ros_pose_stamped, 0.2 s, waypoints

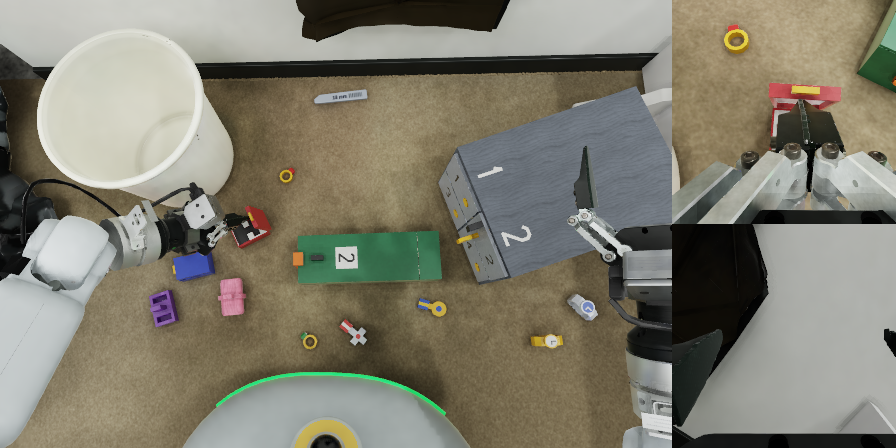R 464 -243 474, 98 13 18, -1 -80 61, 100. L 461 228 87, 33 -55 -77, -86 -52 0, 0. Camera 306 1 860, 19 8 -98, 3 -100 -7
right_pose: {position: {x: 0.4639, y: -0.2434, z: 0.4739}, orientation: {x: 0.591, y: 0.247, z: 0.740, w: 0.203}}
right_gripper: {position: 0.0996}
left_pose: {position: {x: 0.4609, y: 0.2278, z: 0.0866}, orientation: {x: 0.818, y: -0.462, z: 0.297, w: 0.170}}
left_gripper: {position: 0.0000}

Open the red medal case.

left_pose: {position: {x: 0.4735, y: 0.2038, z: 0.0860}, orientation: {x: 0.816, y: -0.466, z: 0.297, w: 0.170}}
